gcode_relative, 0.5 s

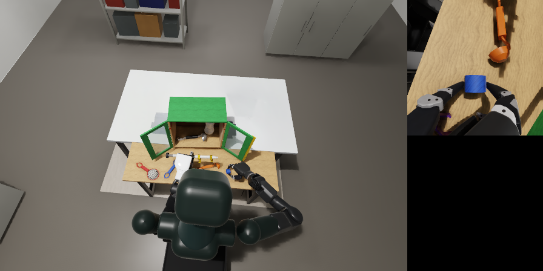R 369 -165 39, 9 53 -84, 93 25 26, 30, tips 21 68 204, 17 119 202, 3 69 135, -20 76 137, -43 84 138. L 395 60 171, 74 -39 -55, 61 5 79, 15, tips 7 93 183, 9 131 179, 20 97 133, 42 104 129, 65 111 125. Camera -82 -16 1277, 49 2 -87, 9 -100 2

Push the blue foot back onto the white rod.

T1 G91 G1 X5.2 Y7.9 Z20.7 A-0.4 B-4.1 C-0.2 S0.3
T2 G91 G1 X0.0 Y0.0 Z0.0 A0.0 B0.0 C0.0 S0.0
